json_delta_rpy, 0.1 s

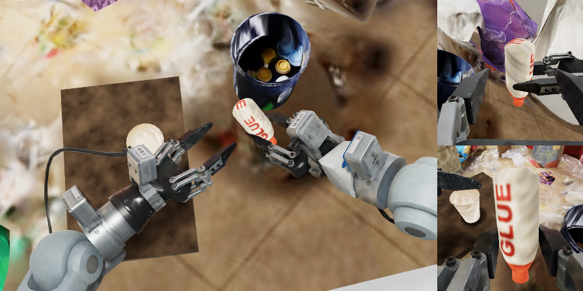R 390 -63 291, 65 56 -51, 67 -74 5, 37. L 377 2 319, 46 -89 4, -75 -37 54, 66. Camera 108 66 1175, 29 -7 -96, -22 -97 0

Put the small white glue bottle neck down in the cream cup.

{"right": {"position": {"x": 0.5, "y": -0.5, "z": 0.0}, "grip": 0.00}, "left": {"position": {"x": -0.5, "y": 0.3, "z": -0.8}, "grip": 0.65}}
